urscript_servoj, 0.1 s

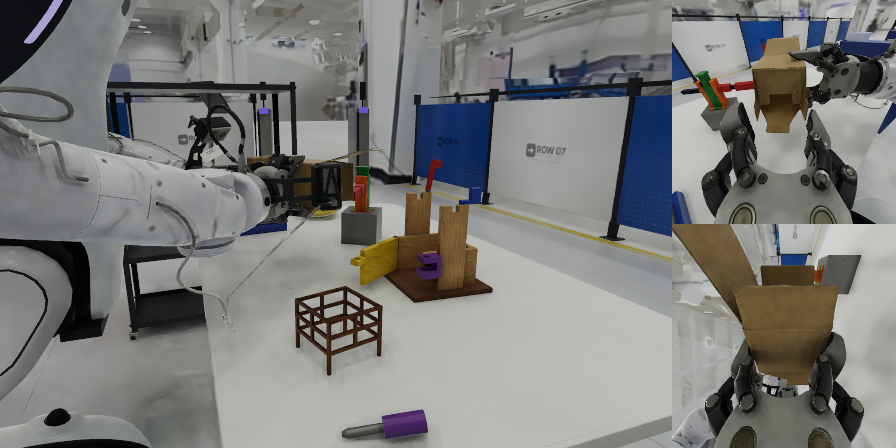R joints -89 -52 43 -105 20 -18 -3, 361 -16 152, 70 71 0, 1 0 -100, 93. L joints 117 -67 -71 -109 91 -15 26, 302 71 148, 71 -70 5, -70 -71 -2, 72. Camera 161 -746 267, 33 91 -24, 94 -34 0
servoj([-1.5453, -0.9106, 0.7561, -1.8261, 0.3506, -0.3135, -0.0562]) # right
rq_move(24) # right
servoj([2.0442, -1.1623, -1.2406, -1.8971, 1.5959, -0.2672, 0.4508]) # left
rq_move(78) # left

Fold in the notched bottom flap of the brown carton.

rq_move(124) # right
servoj([2.0495, -1.1584, -1.2431, -1.8975, 1.5940, -0.2677, 0.4484]) # left
rq_move(0) # left
